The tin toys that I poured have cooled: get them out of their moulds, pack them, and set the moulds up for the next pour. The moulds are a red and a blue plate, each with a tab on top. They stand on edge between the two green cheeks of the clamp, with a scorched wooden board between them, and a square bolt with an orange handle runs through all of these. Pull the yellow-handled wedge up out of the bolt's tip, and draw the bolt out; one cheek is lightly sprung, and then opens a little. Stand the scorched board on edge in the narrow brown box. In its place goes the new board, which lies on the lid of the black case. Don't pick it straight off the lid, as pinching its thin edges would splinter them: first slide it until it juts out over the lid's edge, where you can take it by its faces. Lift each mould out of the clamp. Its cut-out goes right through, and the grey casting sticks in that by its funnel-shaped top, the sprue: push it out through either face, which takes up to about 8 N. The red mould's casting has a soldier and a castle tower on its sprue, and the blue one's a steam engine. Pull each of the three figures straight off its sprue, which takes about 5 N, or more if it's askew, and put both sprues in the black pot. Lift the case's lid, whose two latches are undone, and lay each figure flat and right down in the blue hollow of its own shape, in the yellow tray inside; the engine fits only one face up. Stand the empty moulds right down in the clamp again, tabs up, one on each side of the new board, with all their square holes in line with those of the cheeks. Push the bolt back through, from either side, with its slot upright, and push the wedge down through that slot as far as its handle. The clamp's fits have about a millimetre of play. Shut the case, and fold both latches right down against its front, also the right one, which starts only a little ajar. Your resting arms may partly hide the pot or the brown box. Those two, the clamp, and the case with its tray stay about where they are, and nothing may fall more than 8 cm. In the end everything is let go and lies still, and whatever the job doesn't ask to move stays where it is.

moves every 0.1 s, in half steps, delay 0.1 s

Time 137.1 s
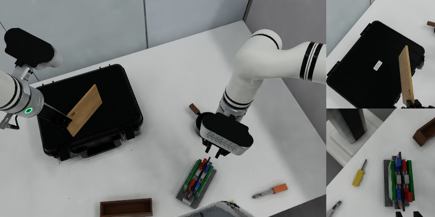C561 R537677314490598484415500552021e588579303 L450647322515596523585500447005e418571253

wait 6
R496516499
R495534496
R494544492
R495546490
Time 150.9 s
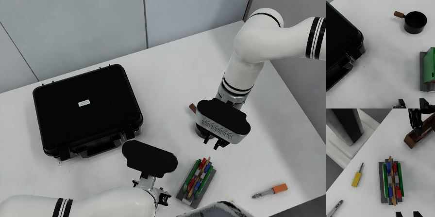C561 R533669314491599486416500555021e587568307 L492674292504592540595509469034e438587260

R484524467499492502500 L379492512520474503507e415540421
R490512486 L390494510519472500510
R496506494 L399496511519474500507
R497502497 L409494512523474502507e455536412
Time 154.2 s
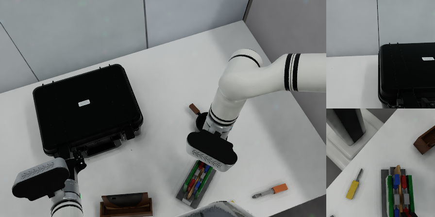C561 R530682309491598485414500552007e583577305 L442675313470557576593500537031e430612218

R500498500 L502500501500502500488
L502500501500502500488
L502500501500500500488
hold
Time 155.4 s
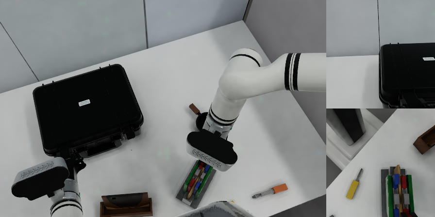C561 R530682309491598485414500552007e583577305 L442674313470557576593500537025e429612218

L500428517501498503490
L499416527
L496412535
L493408544503498503490
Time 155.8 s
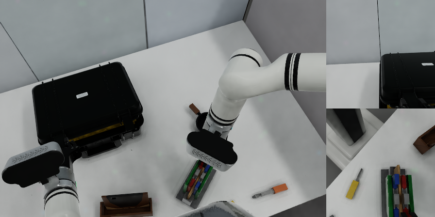C561 R530682309491598485414500552007e583577305 L442659317468558575593502538025e427609224

L491410550505498504490e500484547
L489416555e502482549
L486424557501498503490
L483426566
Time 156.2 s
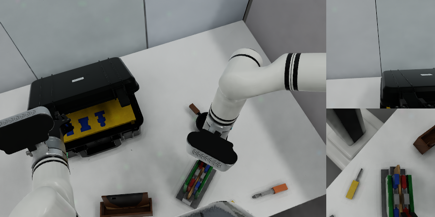C561 R530682309491598485414500552007e583577305 L440644326466557575592504539025e427605232

L482432570503498503490
L480442574
L478448575501500503490
L476458579501500503490
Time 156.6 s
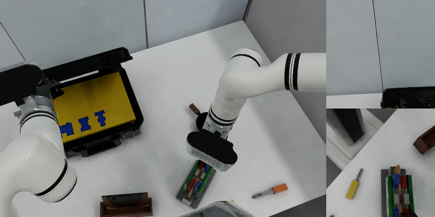C561 R530682309491598485414500552007e583577305 L435630342464555575592506540025e427596245

L476464581
L473474582499500502490
L473482584499500504490
L471496583
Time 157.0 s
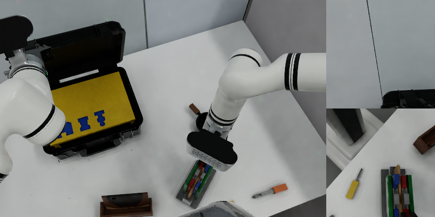C561 R530682309491598485414500552007e583577305 L429623360463553576592509539025e430588255

L471504581497500501490
L475512565
L479516554e541484529
L485516537498500499490
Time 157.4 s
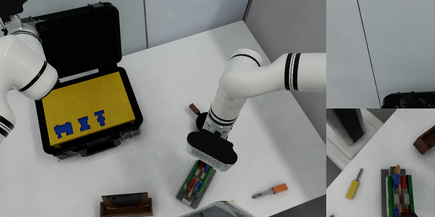C561 R530682309491598485414500552007e583577305 L424623376463552576592510538025e437582262

L490516522
L495512509
L498510499
L499510496
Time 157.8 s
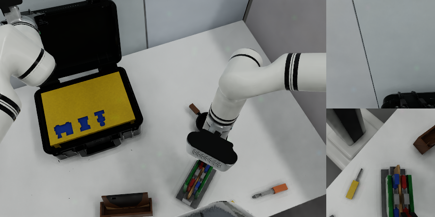C561 R530682309491598485414500552007e583577305 L423624379463552577592510538025e441581264

L500510494
L500510494
L498510495
L498510495
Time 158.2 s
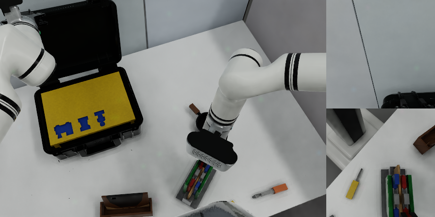C561 R530682309491598485414500552007e583576305 L423623379463552577592510538025e441581264

L499510496
R500486500 L499508496498498499519
R500472500 L499508496498498499519
R499444502 L499502497500500500514
R502424501 L497496501
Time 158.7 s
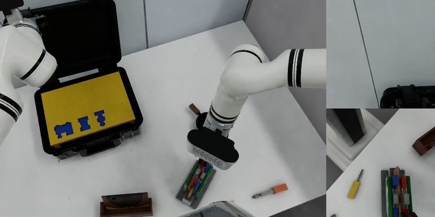C561 R530676308491598485414501552007e584572306 L423625379463553576592509538042e441581264

R501406503 L496494501
R503396503 L497494501
R496414511502502501494 L507484486
R492438516501506503494 L516476467
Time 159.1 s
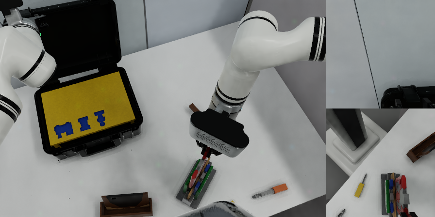C561 R530657309491598485414500552007e586563308 L424624378463553576592510538042e439582263

R468460535500516506494 L523472453501498496500
R447472555499524510494e473486510 L528476446501498490500
R434478566495528513494e464494511 L542492447506492470500
R431478565493528514494 L552508448511486451500
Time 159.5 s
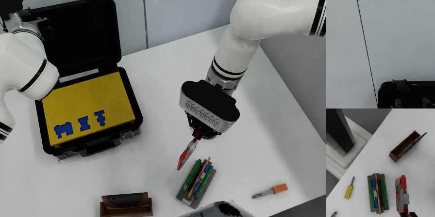C561 R521650319482597485423496564007e584559309 L430619368466554577591499541042e434586259

R447484547494522511494 L571524444509484438500
R463490527495514507494 L580530441508480429500
R481496510499506504494 L585530441506478424495
R492500504 L583530438501478424495
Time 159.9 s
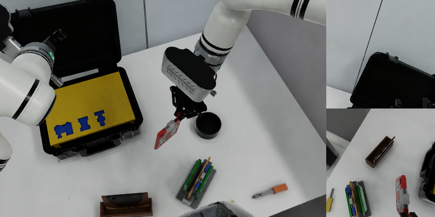C561 R513648326475596485432493573007e579560310 L446624356484562577572453552041e435595252

L581530439497476425495
L585528441494476426500
L585528439490474426500
L585528439488474426500
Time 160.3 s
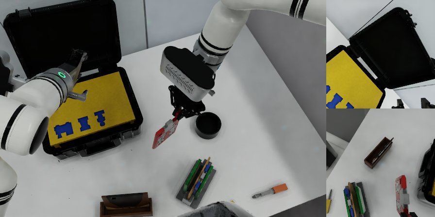C561 R513648326475596485431493572007e578560310 L461628346503567575533429562036e440604247

L585526439483472428500e523530470
L583526438478472429500e517524470
L581524439477476433494
L581526439473472431494
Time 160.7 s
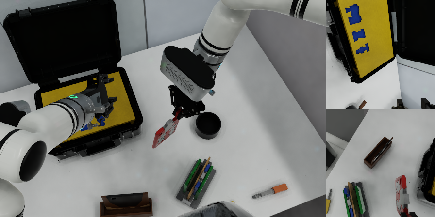C561 R513648326475596485432493573007e579560310 L480634332527569568475437574034e448612240

L583524440468472434494
L583522440465474437500e508516471
L569518450469480449500e492510474
L554516460474484459500
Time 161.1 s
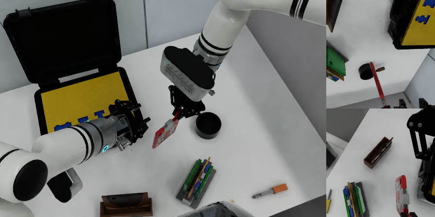C561 R513648326475596485432493573007e578560310 L497639320545568558439476576029e453616234

L535512472482488472500
L529508478488492481500e488502487
L516502491493496489500e485500495
hold
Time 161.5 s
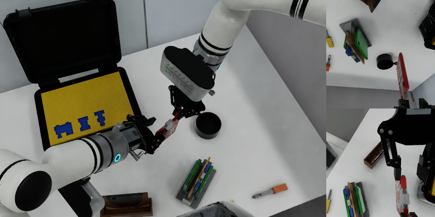C561 R513648326475596485432493573007e578560310 L502641316551566555432493573029e453617231

hold
hold
hold
L506508508
L513518517499498502500
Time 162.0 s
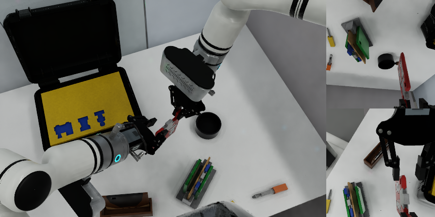C561 R513648326475596485432493573007e578560310 L503642316552566554432494573029e452617231

L521524520
L525522519e481492510
L521524518e471490511
L515522518
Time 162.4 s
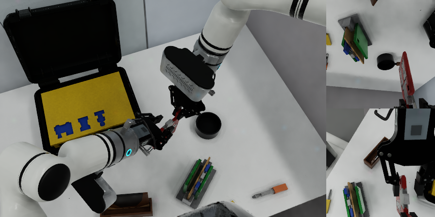C561 R513648326475596485432493573007e578560310 L507646320551567555431493572029e452616233

L514518514
L513512511
L509506505e476492507
L506502502e475492506
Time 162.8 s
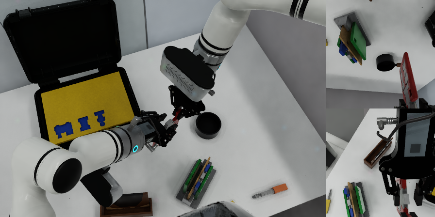C561 R513648326475596485432493573007e578560310 L509649323551566555431494572029e450615234

L498502499501500503472
L501502498500500500472
L501500498500500500484
L500500500500500500493
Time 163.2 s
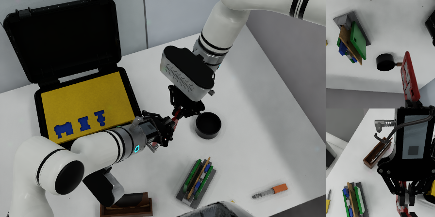C561 R513648326474596486432493573007e579560310 L509649323551567555431493572008e448614235

L500500500500500500493
L500500500500500500493
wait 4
R507500492
R514502484
R520502479
R523502476 L497500503
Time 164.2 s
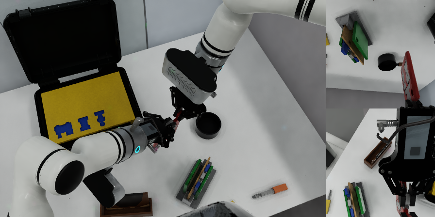C561 R514648325474596487432491573007e581559310 L510649322552567554432494573008e448614235

R525502473 L492500506
R517500483
R521502484
R524502481
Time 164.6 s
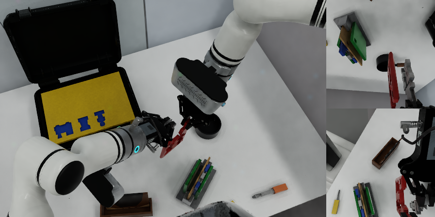C561 R519649319475596485431493572007e586559308 L509649323551567555431493572008e448615235

R514500490
R504498501
R498498506
R499498504
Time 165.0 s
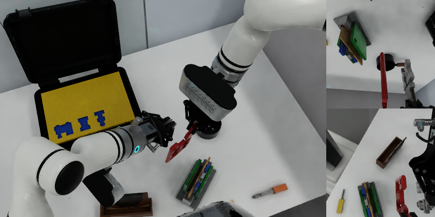C561 R521649318475596485432493573007e589558308 L509649323551567555431493572008e448615235

R497498503
R497498503
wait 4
R510504491501492496494 L490494492505506498493
R519508481503484492494 L478490484510512497493
R532516469505474487494 L453486471517520493493
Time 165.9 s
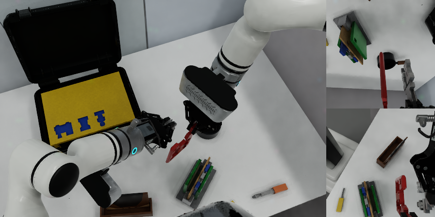C561 R522649317477596485429493570007e589558308 L508648321553565555434491575008e445614232

R541522462506468483494 L441478462524528492493e404480436
R536524464503472484494 L437488461529526489493e415478430
R527526471501476490494 L451496459532528488493
R512528483502486494494 L476518466528526487493
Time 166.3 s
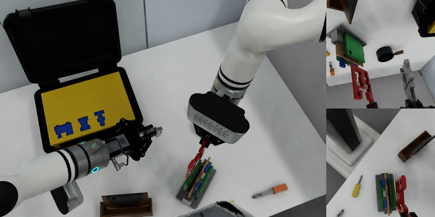C561 R529654310490598485415499553007e587558308 L497644312571547553454474585008e432613221

R505528491 L493528476531526485493
R499518496 L515538482529524485493
R501508496 L526542486525520483493
L527530490519514488493
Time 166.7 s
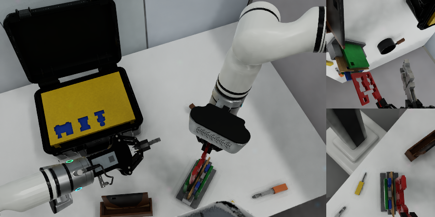C561 R530657309491599486414500552007e586560308 L498652309583529548468456584008e434614218

L521518495512510489493
L511506498506506494493
L507500498
L504496499
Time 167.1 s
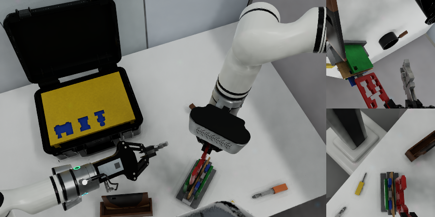C561 R530658309492599485414500552007e586560308 L500655308586523546469452582008e438616222

L504498499
L504498499
hold
hold
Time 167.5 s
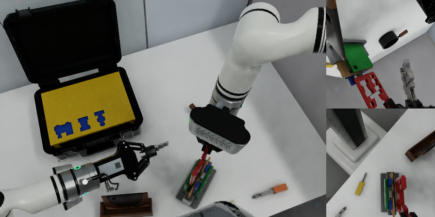C561 R530658309492599485414500552007e586560308 L500655308586523545469453583008e438616222

hold
R500508500
R499516502
R498522499
R498526499
R499534497
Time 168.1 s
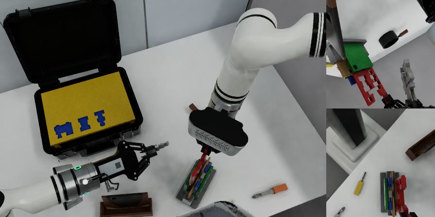C561 R530662309492599486414500552007e586563308 L500655308586523545469453583008e438616222

R501542498
R499544497
R499544497
R499542497
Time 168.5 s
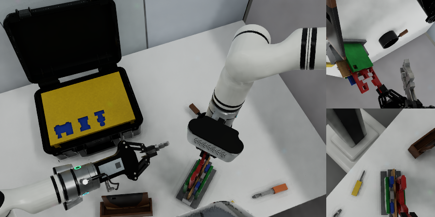C561 R530669309492599486414500552007e585567308 L500655308586523545469453583008e438616222

R499538497
R498540499
R500544500
R500536500
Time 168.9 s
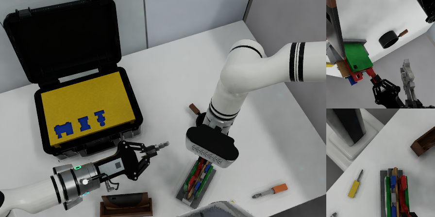C561 R530678309492599485414500551007e583572307 L500655308586523545469453583008e438616222

R500524500
R500510500
hold
hold
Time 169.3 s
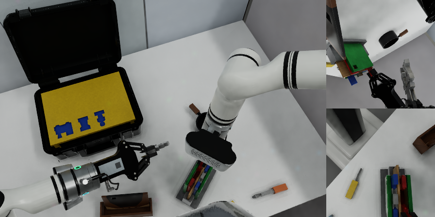C561 R530682309492599485414500552007e582575306 L500655308586523545469453583008e438616222

hold
R500500500500500500514
R500500500500500500514
R500500500500500500511
hold
